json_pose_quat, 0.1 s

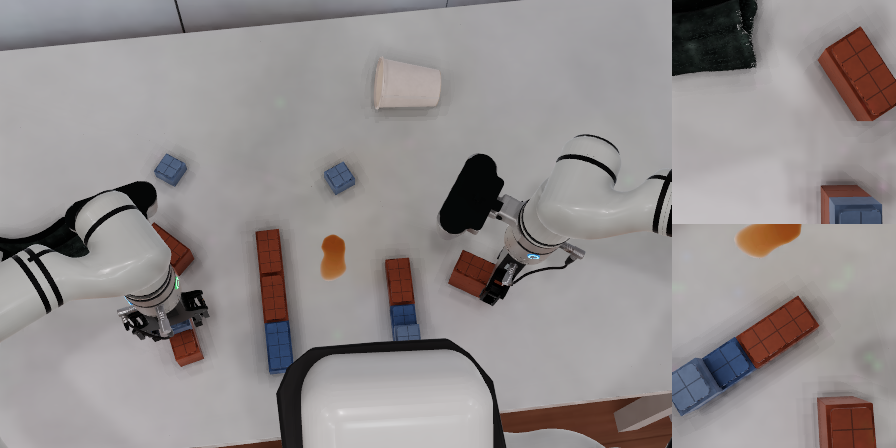R 302 -206 70, 4 5 -100, 83 -56 0, 46. L 291 201 70, 0 0 -100, 21 -98 0, 47. Camera -11 40 1162, 35 -5 -94, -13 -99 0
{"right": {"position": [0.302, -0.206, 0.070], "rotation": [0.014, -0.884, -0.467, -0.030], "gripper": 0.046}, "left": {"position": [0.291, 0.201, 0.070], "rotation": [0.002, -0.994, -0.108, -0.002], "gripper": 0.047}}

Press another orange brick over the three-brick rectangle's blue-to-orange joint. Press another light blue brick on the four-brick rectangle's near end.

{"right": {"position": [0.304, -0.204, 0.066], "rotation": [0.014, -0.883, -0.469, -0.031], "gripper": 0.047}, "left": {"position": [0.296, 0.201, 0.066], "rotation": [0.001, -0.994, -0.106, -0.002]}}
